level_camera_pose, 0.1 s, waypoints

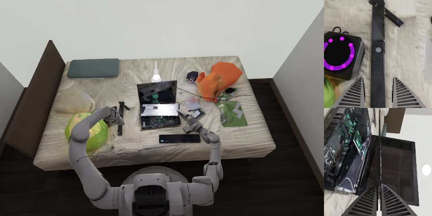R 141 1306 846, -62 12 77, -16 -99 2, 6. L -355 1379 765, -2 95 30, 100 0 7, 62. Camera 1422, 0 83 56, 100 0 0
R535827462438512577484401502006 L411845441498595530600500507062

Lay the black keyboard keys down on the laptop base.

R536828462438512578484401502000 L411845441497595530600501507061
